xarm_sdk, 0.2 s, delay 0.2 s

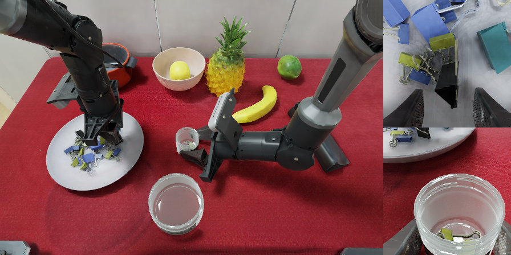R 265 -8 26, 30 85 -44, 94 -33 -1, 51. L 276 161 59, -7 -2 -100, 100 -1 -7, 37. Camera -2 -22 458, 59 2 -81, 2 -100 -1
right.set_servo_cartesian([265.4, -7.8, 25.8, -178.7, -64.1, 69.2])
right.set_gripper_position(433)
left.set_servo_cartesian([276.2, 160.8, 59.1, -176.0, 1.0, 89.3])
left.set_gripper_position(312)

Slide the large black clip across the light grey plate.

right.set_servo_cartesian([265.1, -7.7, 25.9, -178.9, -64.1, 69.5])
right.set_gripper_position(399)
left.set_servo_cartesian([274.0, 161.6, 43.6, -176.3, 1.1, 89.0])
left.set_gripper_position(301)
